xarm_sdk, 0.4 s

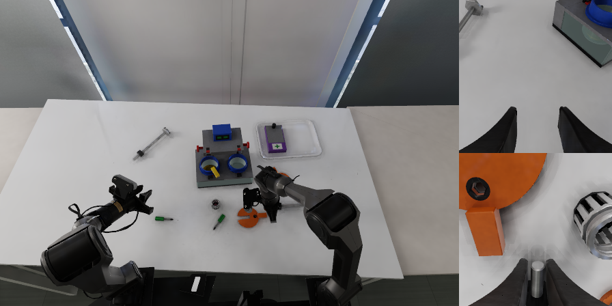R 284 -140 16, 2 -21 -98, 100 8 0, 16. L 287 305 102, 74 -37 -56, -44 -90 0, 36. Camera -107 9 960, 55 1 -84, 4 -100 1
right.set_servo_cartesian([284.2, -139.7, 16.2, -179.9, 12.1, 94.8])
right.set_gripper_position(133)
left.set_servo_cartesian([286.6, 305.0, 102.1, 180.0, -55.7, -26.4])
left.set_gripper_position(309)

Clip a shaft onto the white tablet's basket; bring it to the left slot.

right.set_servo_cartesian([283.8, -141.2, 34.0, -179.9, 12.1, 94.3])
right.set_gripper_position(0)
left.set_servo_cartesian([286.6, 304.9, 102.0, 179.9, -55.7, -26.3])
left.set_gripper_position(311)
